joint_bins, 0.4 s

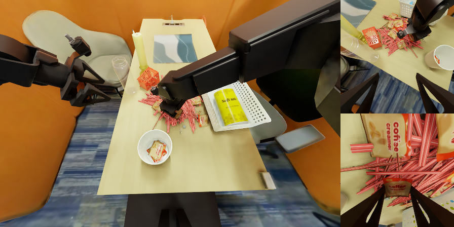R joints -85 9 116 -102 -93 -40 69, 476 -11 30, 1 -15 -99, 81 -58 10, 54. L joints 67 -75 -73 119 82 -18 -50, 464 226 187, 29 -55 -79, -88 -47 1, 82. Torso joints 120. Base. Camera 221 24 443, 51 -2 -86, -2 -100 1

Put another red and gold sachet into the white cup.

125 128 126 127 127 128 130 130 128 128 128 128 128 128 128 208 128 128 128 128
